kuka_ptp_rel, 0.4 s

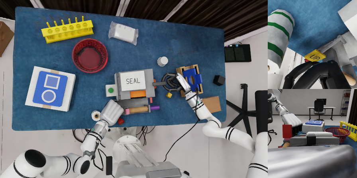R joints 40 -87 12 -81 -78 48 43, 431 -84 155, -10 99 -10, 99 10 0, 0, tips -7 102 106, -27 105 139, -26 72 85, -38 80 64, -56 81 57. L joints -44 -82 8 -113 59 59 48, 280 127 57, -32 -38 -87, 78 -63 -1, 0, tips 18 100 101, 46 109 131, 41 79 83, 54 82 67, 68 86 54. Camera 348 258 949, 6 -25 -97, 0 -97 25

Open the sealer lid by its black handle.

R: PTP_REL {A1 5.35, A2 7.88, A3 4.27, A4 -17.44, A5 20.13, A6 -0.50, A7 -20.42}
L: PTP_REL {A1 -0.05, A2 -0.11, A3 -0.02, A4 -0.10, A5 -0.08, A6 0.03, A7 0.09}
